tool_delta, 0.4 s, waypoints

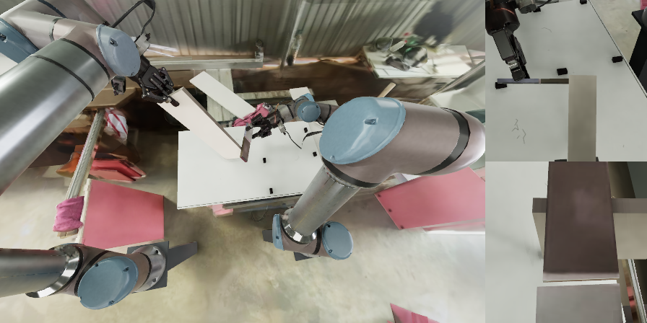R 88 646 470, -82 52 -23, -55 -82 12, 60. L -200 400 409, 59 80 -10, -16 0 -99, 16. Camera 781, 7 90 42, 100 -8 0

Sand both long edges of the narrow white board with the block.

R500464500500500500460 L500501500500500500485
